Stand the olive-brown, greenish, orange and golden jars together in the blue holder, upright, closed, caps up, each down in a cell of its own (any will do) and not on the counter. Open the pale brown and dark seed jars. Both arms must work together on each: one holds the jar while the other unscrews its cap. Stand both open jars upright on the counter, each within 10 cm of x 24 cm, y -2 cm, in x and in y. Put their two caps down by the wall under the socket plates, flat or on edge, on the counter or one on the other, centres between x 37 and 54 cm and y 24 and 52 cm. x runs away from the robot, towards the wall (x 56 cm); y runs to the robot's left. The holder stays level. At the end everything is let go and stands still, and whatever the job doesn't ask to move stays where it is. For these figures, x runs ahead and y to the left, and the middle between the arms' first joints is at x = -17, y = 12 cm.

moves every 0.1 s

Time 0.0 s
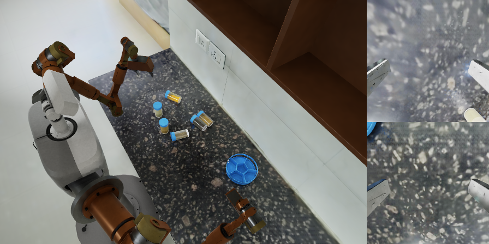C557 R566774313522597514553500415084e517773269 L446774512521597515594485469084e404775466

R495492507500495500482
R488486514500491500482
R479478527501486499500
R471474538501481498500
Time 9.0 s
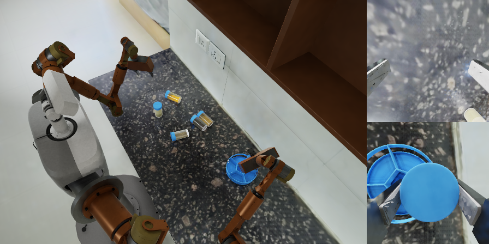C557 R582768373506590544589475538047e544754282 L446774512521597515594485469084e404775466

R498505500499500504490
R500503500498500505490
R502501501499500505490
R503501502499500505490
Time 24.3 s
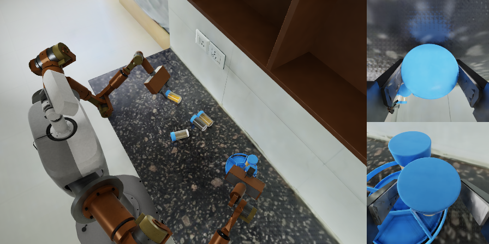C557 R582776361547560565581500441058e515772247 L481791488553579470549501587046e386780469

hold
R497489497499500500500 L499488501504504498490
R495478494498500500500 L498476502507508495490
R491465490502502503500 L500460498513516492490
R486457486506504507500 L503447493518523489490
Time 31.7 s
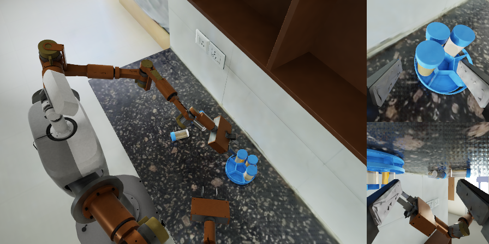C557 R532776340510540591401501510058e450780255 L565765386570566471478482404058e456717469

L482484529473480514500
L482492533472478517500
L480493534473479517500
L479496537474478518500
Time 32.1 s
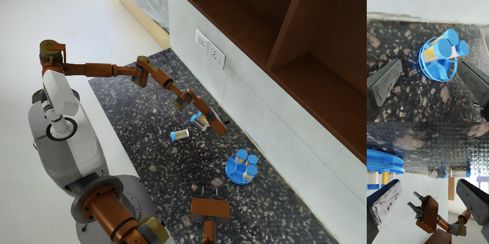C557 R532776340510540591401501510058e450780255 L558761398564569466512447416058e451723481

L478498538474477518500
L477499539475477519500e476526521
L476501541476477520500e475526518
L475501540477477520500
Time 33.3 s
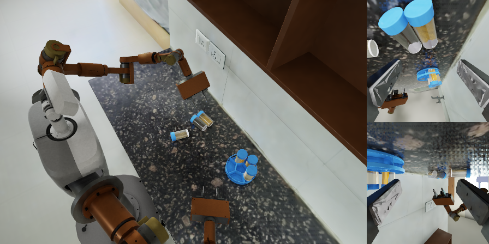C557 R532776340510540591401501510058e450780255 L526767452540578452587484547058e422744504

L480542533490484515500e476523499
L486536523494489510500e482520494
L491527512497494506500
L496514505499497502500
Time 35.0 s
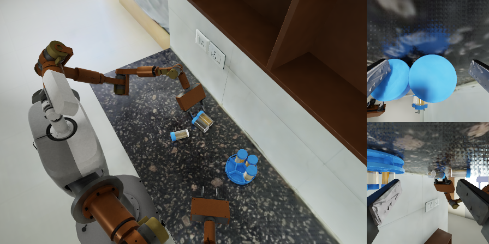C557 R532776340510540591401501510058e450780255 L526792452540579453576501566084e415757494

L509500490
L505500494
L502500498
hold
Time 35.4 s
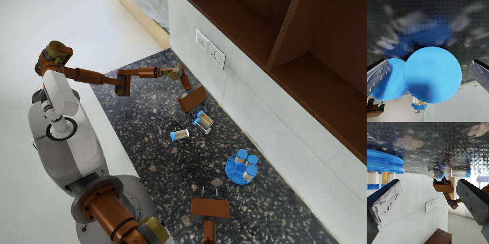C557 R532776340510540591401501510058e450780255 L528792450540579453576501566084e417756493

hold
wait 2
L500500500500500500460
L500500500500500500460
L500500500500500500460
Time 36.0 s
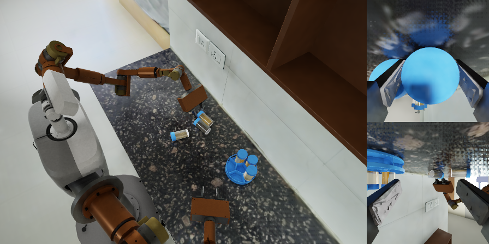C557 R532776340510540591401501510058e450780255 L528792450540579453575501566047e417756493

L500499500500500500460
L500500500500500500460
L500500500500500500460
L499489501502503498490
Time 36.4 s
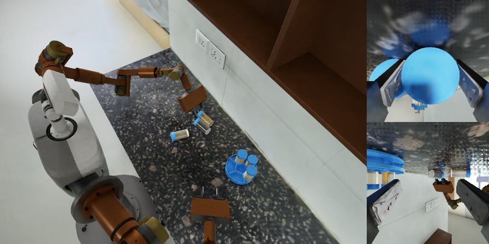C557 R532776340510540591401501510058e450780255 L528792450540579453576500565047e418756493

L498478502503507495490
L500461499507515489490
L501450496510521485490
L507450484512526481490
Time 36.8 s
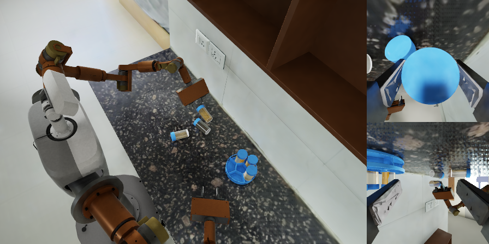C557 R532776340510540591401501510058e450780255 L528775448542577453588478542047e421751497

L512457474514529479490e520487495
L517468463515529478490e523490485
L521477456515528478490
L523484451516528478490
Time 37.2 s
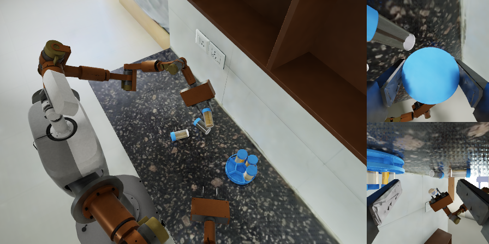C557 R532776340510540591401501510058e450780255 L535763432546574451583445494047e430746492

L526487448516528478490
L526490447516528478490e525490470
L525490447516527478490e524490469
L525490445516527478490
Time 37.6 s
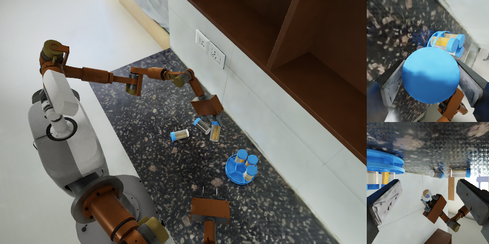C557 R532776340510540591401501510058e450780255 L545759413548571449554430454047e439741482

L526489446517527477490
L526489447518526476490
L525489447518525476490
L525490447518525477490
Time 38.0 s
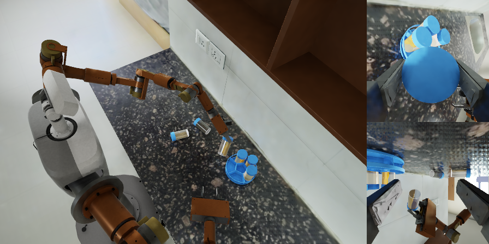C557 R532776340510540591401501510058e450780255 L557755388553567447498439421047e450732469

L525489447519525477490
L525496446518523478490
L525503446517522479490
L518514458512515485490
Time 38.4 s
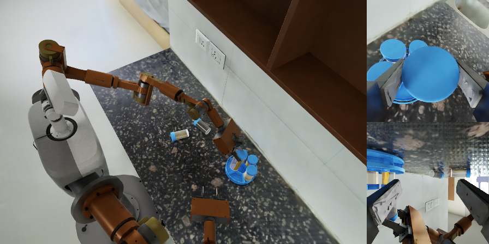C557 R532776340510540591401501510058e450780255 L567754368555564446457467416047e457723454

L512523469507508492490e505490470
L506522483503504497490e503492484
L503515495
L501507499
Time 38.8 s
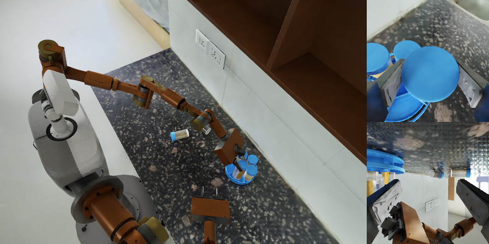C557 R532776340510540591401501510058e450780255 L570763360556563446449474418047e458720445

L500502500
hold
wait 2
L502503499499499497490
L503506498499499495490
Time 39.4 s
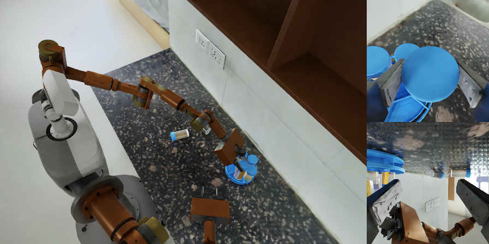C557 R532776340510540591401501510058e450780255 L571763359558561445448475418047e458721445

L502510499
L503509500e502496501
L503508503e503493504
L503506505
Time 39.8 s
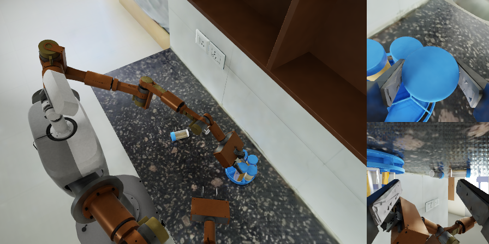C557 R532776340510540591401501510058e450780255 L571767359559560445448476418047e457722445

L502506504501500499490
L501506502502500499490
L500503499504500498490e503492503
L499501497505500498490e504489503
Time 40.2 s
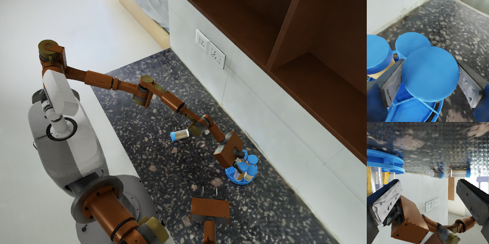C557 R532776340510540591401501510058e450780255 L571770360560561448448481417047e458721446

L499500498505500497490
L499501497505500497490
L498502497505500498490
L498501496505500498490e504490499
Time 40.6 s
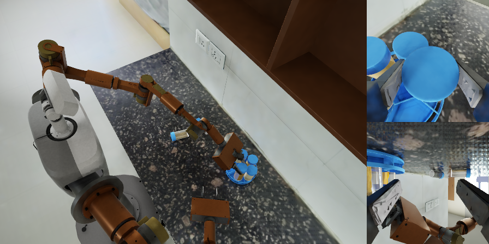C557 R532776340510540591401501510058e450780255 L571770360562562452448487416046e458719445

L499501496505501498490e505487499
L500500497506501498490
L499502498505500498490
L499504498505500498490
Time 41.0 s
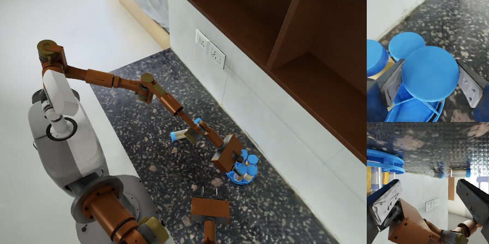C557 R532776340510540591401501510058e450780255 L571771358564564457447496415046e460715444

L499506498505500498490
L499507498504500498490
L500508499e502495498
L500509501e502494499
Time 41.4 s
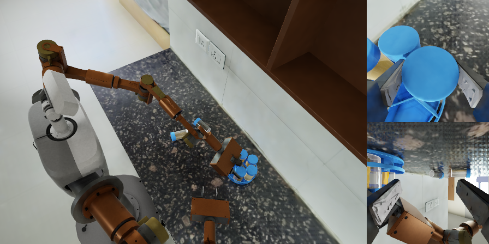C557 R532776340510540591401501510058e450780255 L570774357565565460447501415046e460715442

L501509501499500500490
L501509501
L500505501
hold
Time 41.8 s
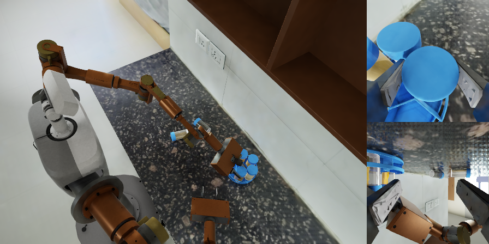C557 R532776340510540591401501510058e450780255 L571775358566564459447501415046e460715442

hold
hold
L500501500499500501514
L500501500499500501512
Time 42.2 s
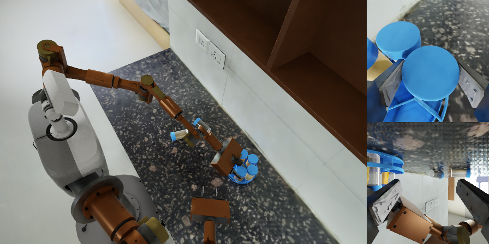C557 R532776340510540591401501510058e450780255 L571776358565564459447500415053e460715442

L500501500500500500509
hold
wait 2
L493491504499500501500
L487483508
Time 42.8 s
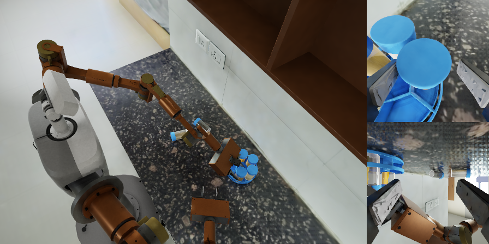C557 R532776340510540591401501510058e450780255 L568775358564565458447498416058e460715446

L477475517501496502500
L467470523501491502500
L458478529502486502500
L451490533503482504500
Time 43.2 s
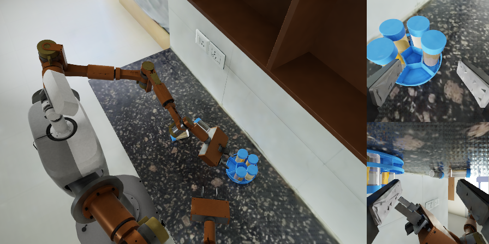C557 R532776340510540591401501510058e450780255 L553765369567568471462499408058e459713462

L447497533502483504500
L446497532501484503500
L446499534501485504500
L446500532501486504500
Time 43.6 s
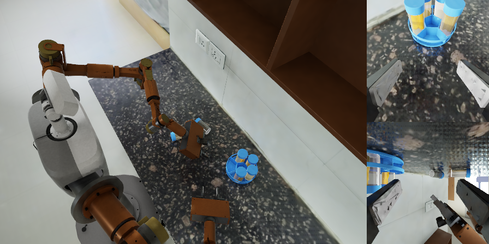C557 R532776340510540591401501510058e450780255 L529764382568573489485499401058e455719471

L447501532501485503500
L446501531501485504500e487524509
L446501532500486504500e485527507
L445501531499486504500
